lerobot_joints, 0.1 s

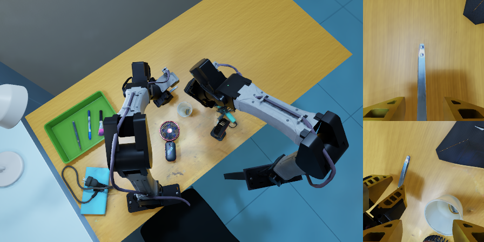R joints 35 97 72 -37 0 75, 338 11 125, 38 28 -88, -55 -70 -46, 40. L joints -6 112 67 -25 28 51, 401 114 28, 26 -49 -84, -88 -48 1, 29. Camera 48 107 868, 25 -4 -97, -18 -98 -1
{"right_j1.pos": 34.9, "right_j2.pos": 97.4, "right_j3.pos": 72.3, "right_j4.pos": -36.9, "right_j5.pos": -0.4, "right_j6.pos": 75.1, "right_grip.pos": 42, "left_j1.pos": -5.9, "left_j2.pos": 112.2, "left_j3.pos": 67.0, "left_j4.pos": -25.1, "left_j5.pos": 27.9, "left_j6.pos": 50.8, "left_grip.pos": 31}

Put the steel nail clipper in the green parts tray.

{"right_j1.pos": 34.9, "right_j2.pos": 97.4, "right_j3.pos": 72.3, "right_j4.pos": -36.9, "right_j5.pos": -0.4, "right_j6.pos": 75.1, "right_grip.pos": 43, "left_j1.pos": -6.3, "left_j2.pos": 114.7, "left_j3.pos": 67.0, "left_j4.pos": -23.6, "left_j5.pos": 26.8, "left_j6.pos": 50.1, "left_grip.pos": 32}
